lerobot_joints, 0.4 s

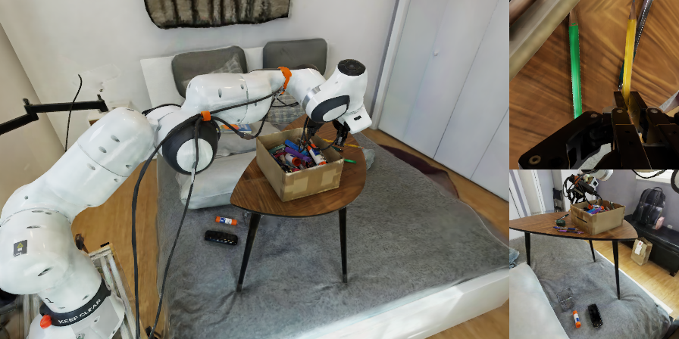R joints -4 53 -4 -49 24 124 47, 883 -27 61, 41 23 -88, 77 44 47, 6. Camera 138 -533 552, 47 66 -58, 81 -58 -1
{"j1.pos": -3.8, "j2.pos": 53.4, "j3.pos": -3.5, "j4.pos": -48.7, "j5.pos": 23.6, "j6.pos": 124.5, "j7.pos": 46.7, "grip.pos": 7}

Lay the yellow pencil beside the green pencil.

{"j1.pos": -2.7, "j2.pos": 53.9, "j3.pos": -3.6, "j4.pos": -51.4, "j5.pos": 23.6, "j6.pos": 127.3, "j7.pos": 46.5, "grip.pos": 0}
